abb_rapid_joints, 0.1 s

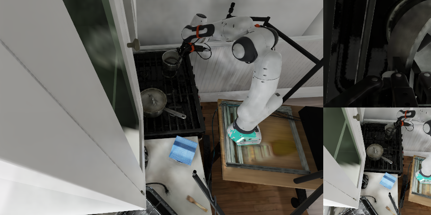R joints -57 22 3 -107 20 133 2, 427 -503 120, 28 9 -96, 89 35 29, 9. Camera 464 556 1129, 5 -51 -86, -99 -10 0
MoveAbsJ [-57.1,22.2,3.1,-106.6,20.0,133.2,1.7], vmax, fine, tool0;
g_MoveTo 9.0;

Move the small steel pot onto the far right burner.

MoveAbsJ [-53.1,25.7,4.1,-99.7,19.0,130.8,7.7], vmax, fine, tool0;
g_MoveTo 0.2;
